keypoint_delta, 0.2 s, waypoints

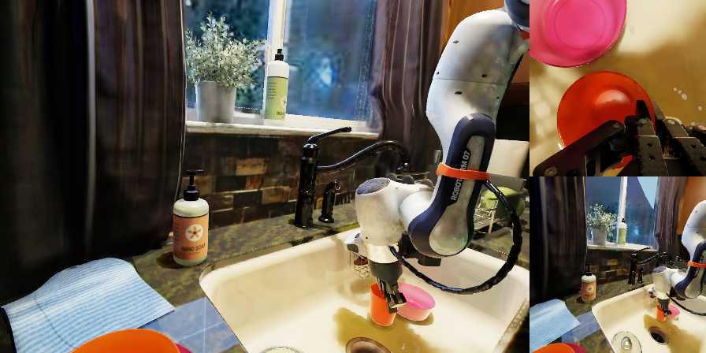R 357 438 587, 33 94 10, 1 10 -99, 6. Camera 509, 1 20 98, 100 -7 0

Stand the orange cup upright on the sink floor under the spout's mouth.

R501508507498501493498499503
